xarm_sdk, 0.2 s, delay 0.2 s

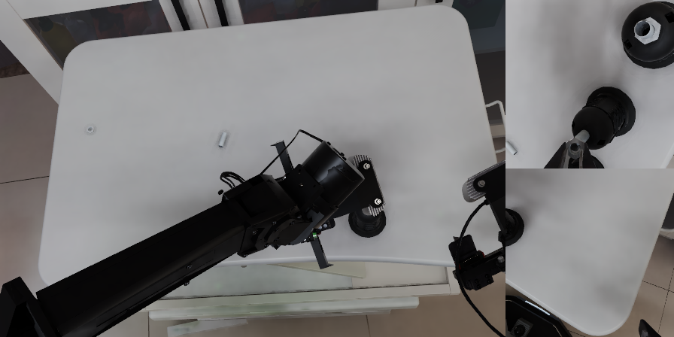R 240 -179 115, 52 25 -81, 44 -90 0, 84. L 294 51 85, 47 -8 -88, -85 -31 -42, 11. Camera 0 11 849, 40 14 -90, 5 -99 -13
right.set_servo_cartesian([240.4, -178.7, 114.9, 179.8, -35.4, 26.3])
right.set_gripper_position(816)
left.set_servo_cartesian([294.0, 50.7, 84.9, -154.2, -12.2, -75.6])
left.set_gripper_position(109)

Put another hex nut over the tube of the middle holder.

right.set_servo_cartesian([240.5, -178.6, 114.9, 179.8, -35.5, 26.3])
right.set_gripper_position(826)
left.set_servo_cartesian([295.8, 51.3, 82.8, -158.0, -17.6, -63.8])
left.set_gripper_position(0)
